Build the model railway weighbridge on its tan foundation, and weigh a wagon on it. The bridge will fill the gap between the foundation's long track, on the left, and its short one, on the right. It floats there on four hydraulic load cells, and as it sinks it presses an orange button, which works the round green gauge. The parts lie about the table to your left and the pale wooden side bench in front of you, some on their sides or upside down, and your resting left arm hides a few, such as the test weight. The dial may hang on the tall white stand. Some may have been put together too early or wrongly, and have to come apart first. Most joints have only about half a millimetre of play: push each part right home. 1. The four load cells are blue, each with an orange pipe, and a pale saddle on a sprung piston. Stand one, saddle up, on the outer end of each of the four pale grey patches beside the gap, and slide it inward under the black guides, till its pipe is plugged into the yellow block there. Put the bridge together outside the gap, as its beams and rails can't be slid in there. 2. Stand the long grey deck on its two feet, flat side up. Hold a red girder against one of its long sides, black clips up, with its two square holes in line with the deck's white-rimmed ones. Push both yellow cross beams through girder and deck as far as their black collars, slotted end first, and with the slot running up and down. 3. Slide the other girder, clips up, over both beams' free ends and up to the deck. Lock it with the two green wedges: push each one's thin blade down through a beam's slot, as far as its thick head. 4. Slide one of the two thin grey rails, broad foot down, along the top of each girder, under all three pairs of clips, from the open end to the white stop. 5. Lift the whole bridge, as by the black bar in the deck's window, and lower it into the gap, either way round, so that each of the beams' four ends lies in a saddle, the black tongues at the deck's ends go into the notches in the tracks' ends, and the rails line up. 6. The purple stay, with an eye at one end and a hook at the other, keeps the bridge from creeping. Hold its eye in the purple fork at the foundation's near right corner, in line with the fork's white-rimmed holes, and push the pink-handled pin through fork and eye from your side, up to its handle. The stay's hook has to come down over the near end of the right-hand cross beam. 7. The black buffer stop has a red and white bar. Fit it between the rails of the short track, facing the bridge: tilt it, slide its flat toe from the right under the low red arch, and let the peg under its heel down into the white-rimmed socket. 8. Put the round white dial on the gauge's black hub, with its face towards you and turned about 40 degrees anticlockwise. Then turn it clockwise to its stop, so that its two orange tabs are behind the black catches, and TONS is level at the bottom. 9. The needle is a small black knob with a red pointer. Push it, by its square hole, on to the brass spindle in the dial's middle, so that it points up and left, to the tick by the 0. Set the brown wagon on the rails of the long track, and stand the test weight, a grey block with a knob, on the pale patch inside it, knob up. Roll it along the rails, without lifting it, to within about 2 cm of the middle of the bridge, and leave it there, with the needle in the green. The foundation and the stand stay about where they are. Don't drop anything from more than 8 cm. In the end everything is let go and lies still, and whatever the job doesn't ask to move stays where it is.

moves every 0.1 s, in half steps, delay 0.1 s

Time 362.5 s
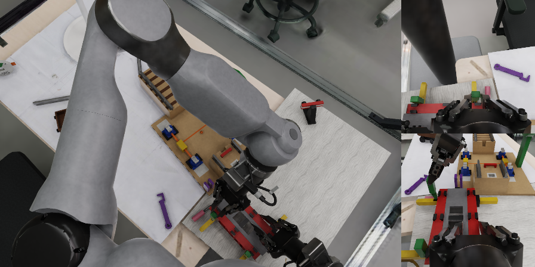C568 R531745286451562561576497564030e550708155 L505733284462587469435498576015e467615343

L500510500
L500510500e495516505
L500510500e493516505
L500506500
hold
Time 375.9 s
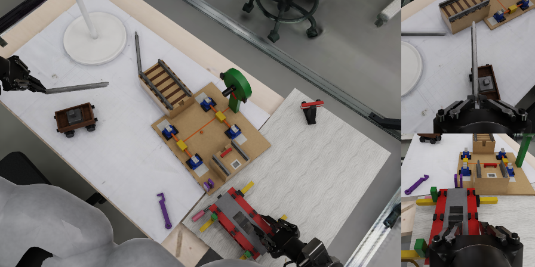C568 R531745286451562561576497564030e550708155 L397719369540592501512496401006e381593296

L613540471490534504496e517514542
L623546461490538504496e518518546
L632546451490540500496e518524548
L634548441490542500496e519532550
L633546433492544499496e518536546
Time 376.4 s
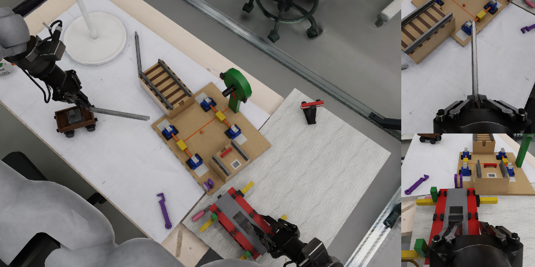C568 R531745286451562561576497564030e550708155 L426731360534592481480488403006e385598307

L631540425495544497496e515538542
L625534422497542494496e512540536
L618528421499540492496e510544533
L609520427503536491496e506544525
L598512431505534491496e503542520
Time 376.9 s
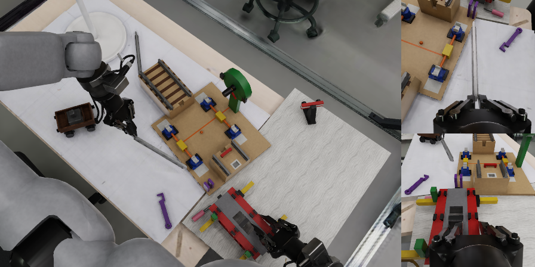C568 R531745286451562561576497564030e550708155 L456740341526591468445487417006e388608316

L587506439504530489496e500540514
L576500446506524489496e498536511
L562498457507518491496e497530505
L551494467505514491496e496524503
L537494478505510493496e496518501
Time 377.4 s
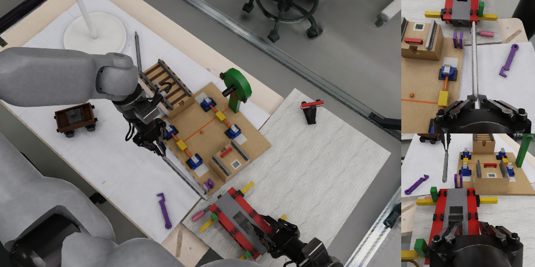C568 R531745286451562561576497564030e550708155 L475741327525591468428496431006e388617319

L520496488503506495496e498510500
L509498494e500504500
hold
hold
hold
